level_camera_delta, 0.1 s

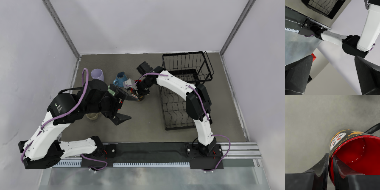R -49 851 464, -61 79 -12, -26 -5 97, 6. L -67 584 262, 62 69 37, 38 -68 63, 80. Camera 962, -3 88 48, 100 3 0

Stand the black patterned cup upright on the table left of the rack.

R511504490495500494494 L500499500500500500499
